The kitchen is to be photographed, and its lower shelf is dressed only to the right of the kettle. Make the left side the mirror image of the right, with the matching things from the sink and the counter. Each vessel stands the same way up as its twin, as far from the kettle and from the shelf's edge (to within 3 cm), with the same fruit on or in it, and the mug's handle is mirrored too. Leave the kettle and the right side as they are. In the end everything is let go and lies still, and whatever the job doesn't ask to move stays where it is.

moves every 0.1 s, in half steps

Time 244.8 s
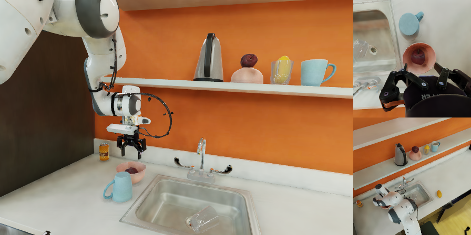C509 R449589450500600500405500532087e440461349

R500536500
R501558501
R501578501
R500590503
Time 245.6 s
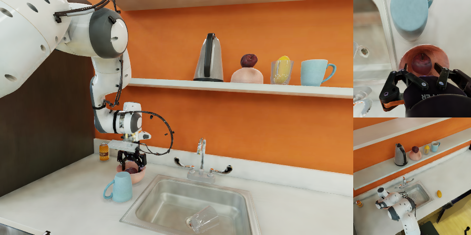C509 R449608449499600500405499530087e443470356

R496528507
R497518506
R497510506
R497504503500506497500
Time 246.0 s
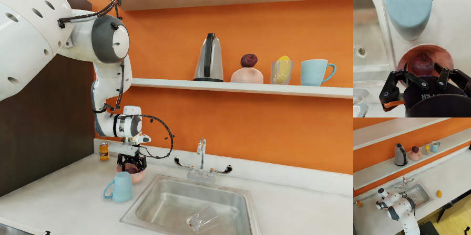C509 R449612449499600500404499530087e443472358

R497500503500506497500
R496500501500506497500
R496500501500506497500
R496500501500506497500
hold
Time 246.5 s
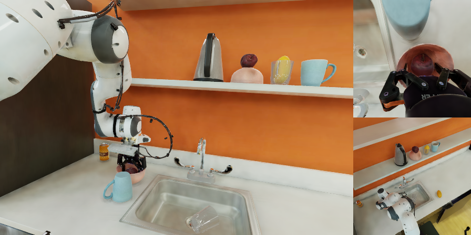C509 R449612450500600500405500531087e442472358

hold
R500498500500502500460
R501498499500500500460
R504498499500500500460
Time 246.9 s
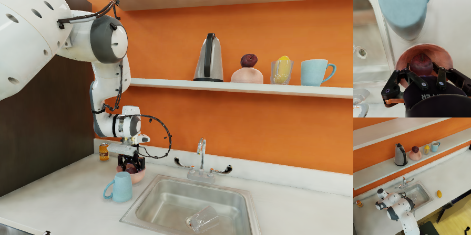C509 R449612450500600500405500532071e442472358

R501498499500500500460
R501498499499500501460
R500500497499500501460
R500500497499500501460
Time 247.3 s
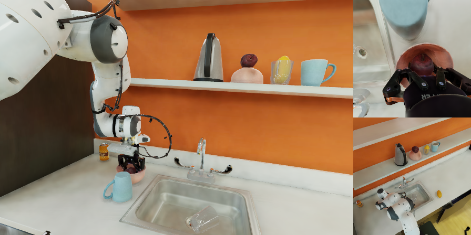C509 R449612450500600500405500532066e442472358

R500500497499500501460
hold
hold
hold
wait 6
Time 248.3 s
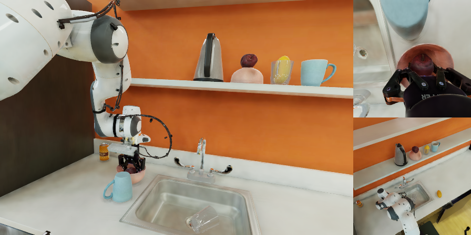C509 R449612450500600500405500532066e442472358

R497494500
R496488501
R496466501
R496446501
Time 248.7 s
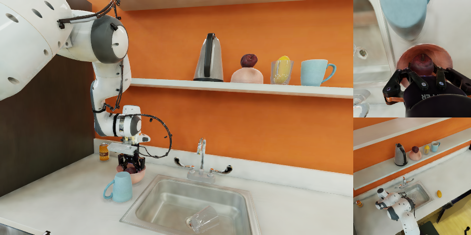C509 R449611450500600499405500532066e442472358

R503406500
R508372500
R504372496
R496386490
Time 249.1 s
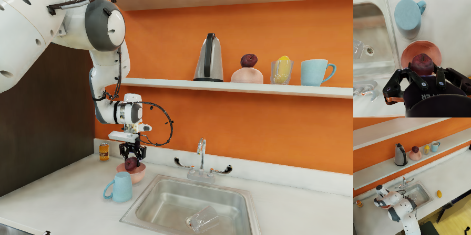C509 R450598451500600499406500533066e442466354

R472420480
R450448474
R413478460499498499490
R385494449
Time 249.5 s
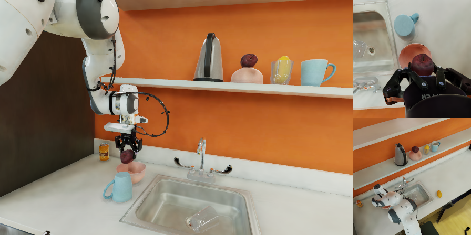C509 R443588450499600499405500531066e438461349

R359514441
R351526438
R358540439504502496490
R371548441506502494490
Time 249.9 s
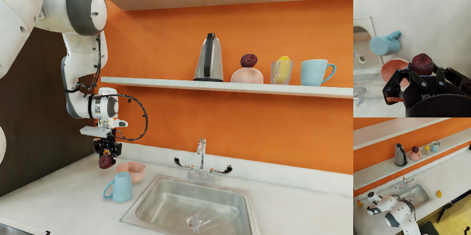C509 R419594442499600496405500531066e431459349

R395550447507504496490
R412548456508504497490
R436548468510504498490
R452548478508502500490
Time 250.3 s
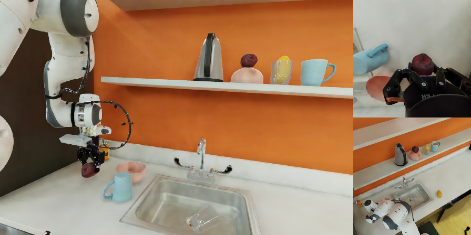C509 R405601435499600497405500531066e426459350

R472548486507502499490
R486548494507502499490
R497544503507502499490
R503540506506502497490
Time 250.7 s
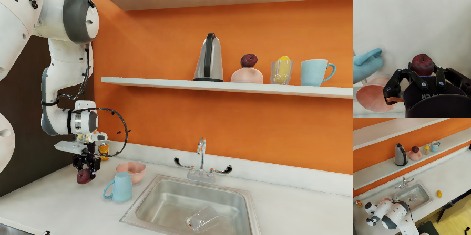C509 R402608433498600497405499531066e425462353

R506534508506502497490
R506530511507502496490
R503522514507502496490
R503518514507502496490
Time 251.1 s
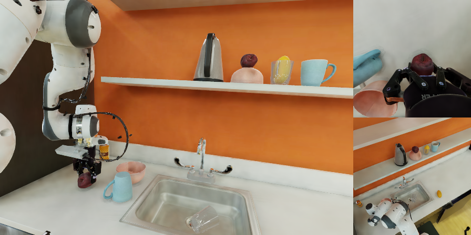C509 R403612432499600497405500531066e426464355

R500510514507502499490
R500506514507502499490
R500504514507502499490
R500504514506502497490
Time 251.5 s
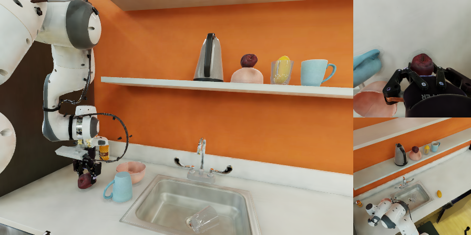C509 R403612433499600497405500531066e425464355

R502504513506502497490
R500504511506502497490
R499502507
hold
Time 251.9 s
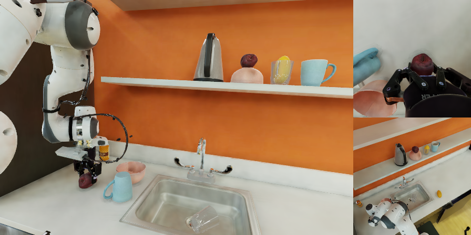C509 R403613434500600500405500532066e425465355

hold
hold
hold
hold
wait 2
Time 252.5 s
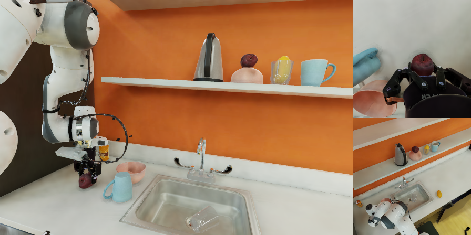C509 R403613434500600500405500532066e424465356

R501498499500500500519
R501498499500500500519
R500498497500500500519
R501498499500500500512
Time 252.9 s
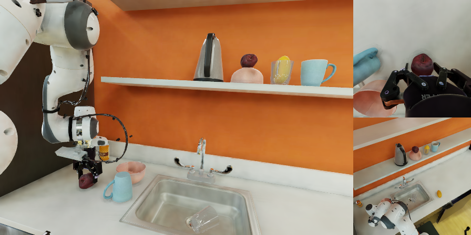C509 R403613434500600500405500532083e424465355

R501498499
R500498497
R500498497
R500498497
R500498497
R500498497
R500498497
R500498497
R499492499
R499486499
R499462499
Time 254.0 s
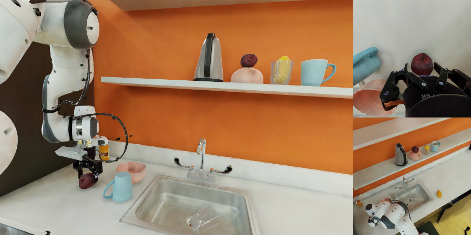C509 R403612435500600501405500532084e424464355

R499442496
R506414494501496501460
R514396491504490504460
R534400491516478507460
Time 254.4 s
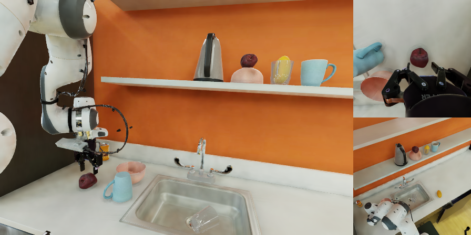C509 R403601438500600505405498530067e425459350

R551412494527466507469
R578436495542454502478
R598456498557448499487
R610472490559444491500
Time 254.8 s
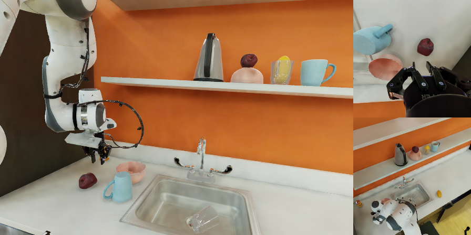C509 R415591441495596529401493509040e430452341

R617480483558444484500
R599484479545448480500
R578486481534454477500
R549488490522464480500
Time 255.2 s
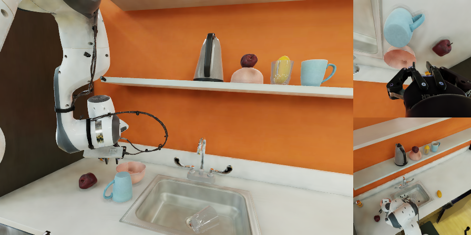C509 R431588438494587550401501485040e434452340

R528490497514472483500
R513496501508482489500
R509498503504488490500
R506502503501492493500
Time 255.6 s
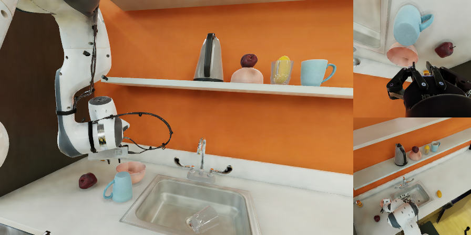C509 R432587438493585553403506478040e434452340

R506502503500494494500
R509502503501494496500
R509502503501494496500
R509502503
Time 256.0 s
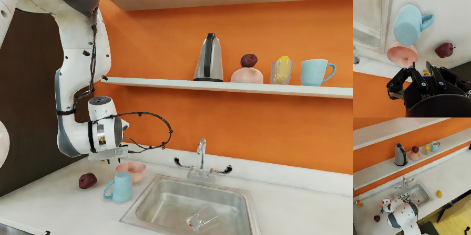C509 R432587438493585553403508476040e434452340

R507502501
R506502503
R503502503
R503502503
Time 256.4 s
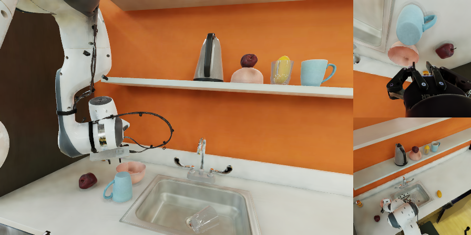C509 R433587438494584553404509475040e434452340

R500504503
R497504503
R497504503
R497502503
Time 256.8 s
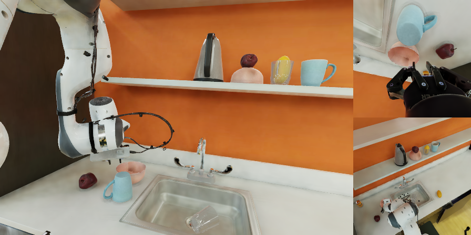C509 R433588437494584553404508475040e434452340

R497504506
R499508510
R499524518
R500540525
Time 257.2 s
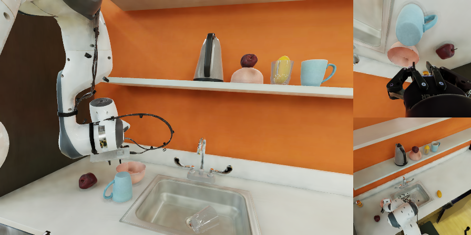C509 R433589438493584553404508475040e434453342

R499556535
R498566542
R496564544
R498558542
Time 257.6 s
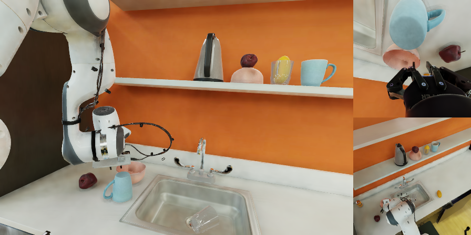C509 R433597442492585553404507475040e435459349

R499546538
R502536533
R500524525
R503516520
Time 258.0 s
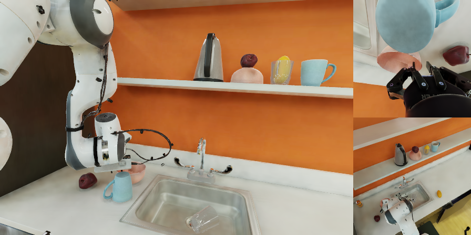C509 R432603446492584553404507474040e435465354

R502508513
R502504510
R501502507
R501500507
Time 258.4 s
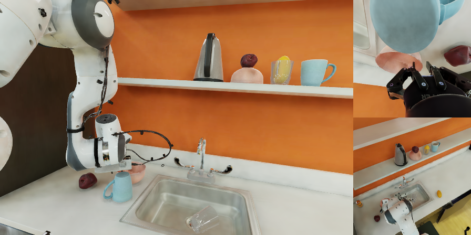C509 R432603447492584553404507474040e435466355

R501500504
R501500504
R500500503500502497460
R500500503500502497460
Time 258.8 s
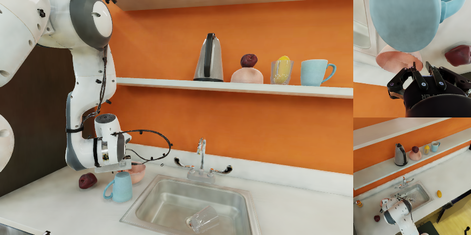C509 R433603447493584553403508475033e433466355

R500500500499500499463
R500500500500500500473
R504500499500500500482
R504500499500500500491
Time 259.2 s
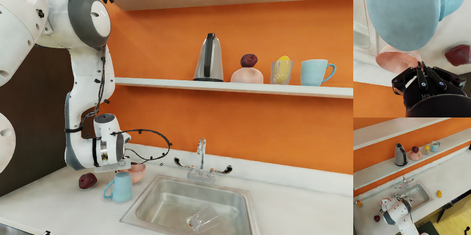C509 R432603448494584553404509475007e432466355

R501502499499500501494
R501502499499500501494
R501502499499500501494
hold
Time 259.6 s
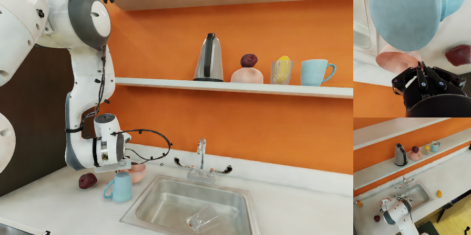C509 R433603448494584553403509475007e433466355

hold
hold
hold
hold
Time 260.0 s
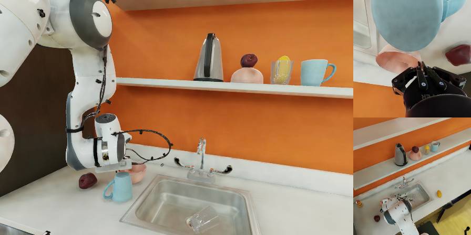C509 R433603447494584554403508475007e433466355

hold
hold
hold
hold
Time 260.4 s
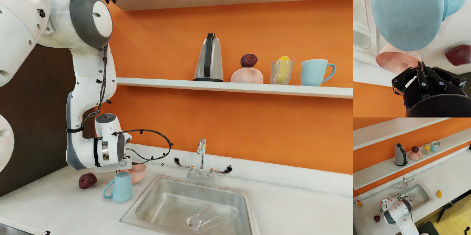C509 R433603448493584553404508475007e433466355

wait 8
R497494497
R497486497
R499460496
R500434497499500499494
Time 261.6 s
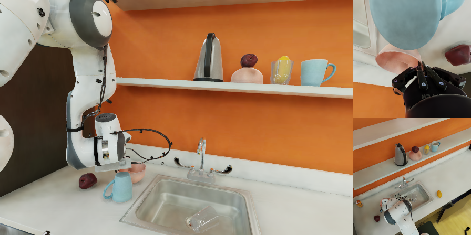C509 R432603447493585552404508474007e433464354

R514400494493480476494
R532368493487460453494
R549348481478446434494
R559338474474440421494
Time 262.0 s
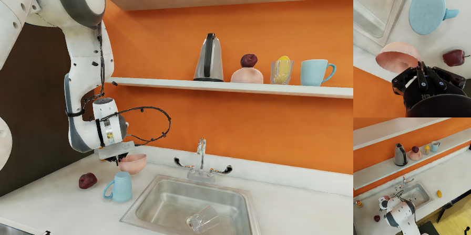C509 R435591446504591542414524456007e432455344

R565338463468440415494
R563344455465442413494
R559348448462448413494
R557352447462454413494
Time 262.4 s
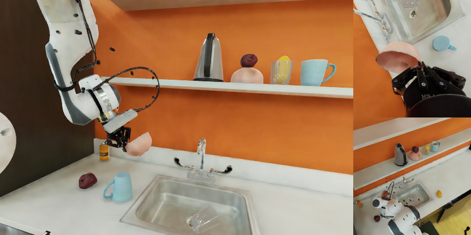C509 R446572439536589528446544429007e426445329

R556352446464462411494
R557352447465468413494
R556352448469476411494
R555354447472480411494
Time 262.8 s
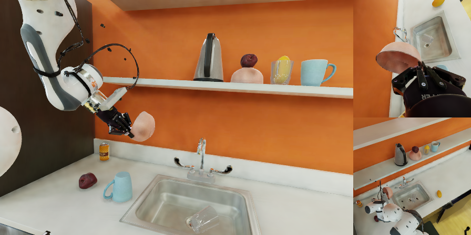C509 R457551431573566520479548415007e422441320

R552356447475484411494
R549360444475488411494
R547362443478492411494
R547362443479494413494
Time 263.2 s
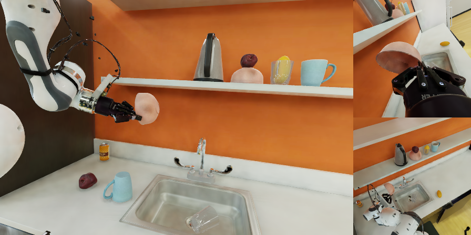C509 R467529424595524517506543410007e419440318

R548362449482498413494
R548362451485500412494
R546364459485504412494
R543370467484506411494
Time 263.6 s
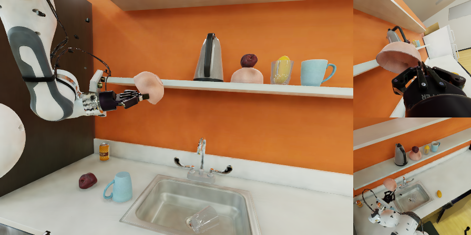C509 R474505417596476516523532408007e419440319

R548376480481512411494
R554380491479516413494
R560394511475520417494
R560406528474524421494
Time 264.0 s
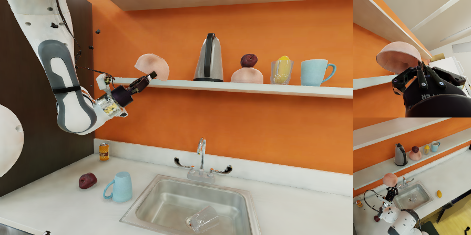C509 R481484417575435514529512405007e421443326

R558432546472526431494
R554450562475528439494
R546478573480524458494
R540498579486522472494
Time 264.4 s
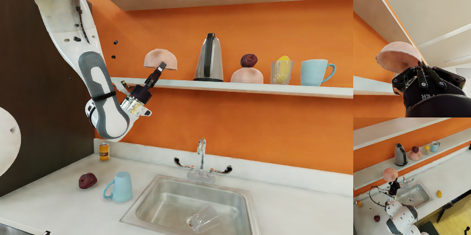C509 R487476424553417517523495403007e426448335

R530512572490516487494
R523518565494514494494
R522516549496512499494
R522514538496510501494
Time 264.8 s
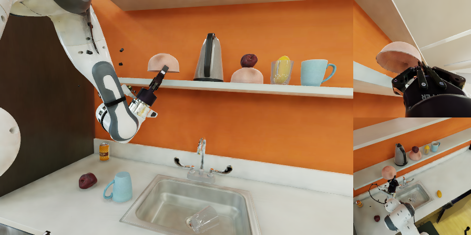C509 R489478433549415516521493402007e427453343

R521508524494510503494
R520504514494510503494
R520502508494510503494
R520502505494510503494
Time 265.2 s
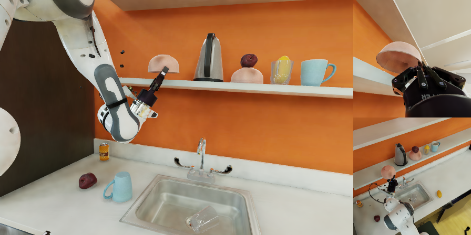C509 R489478434549414516521494402007e428454345

R521502504494510503494
R521502504493510504494
R518504504496508504494
R514502503496506504494
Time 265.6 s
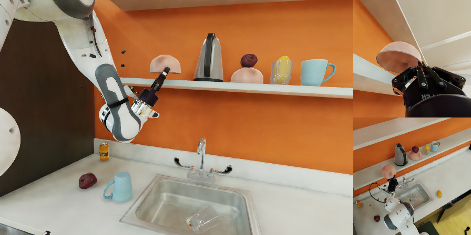C509 R491479435550415516517492402007e428454345

R508502500
R504502499
hold
hold
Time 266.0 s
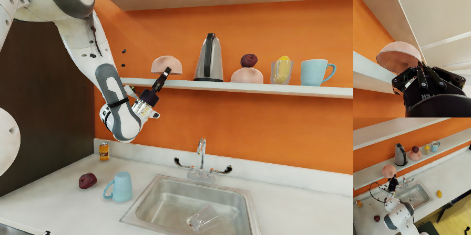C509 R492479435551415516516491402007e428454345

hold
hold
hold
hold
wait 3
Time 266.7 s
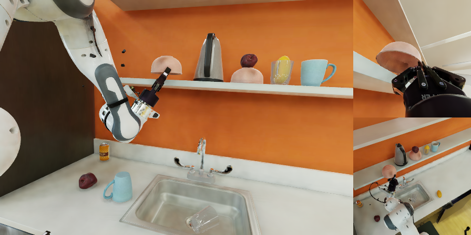C509 R491479435551416516516491402007e428455345

R501500504
R503502508
R504510521
R507518532
R509526540
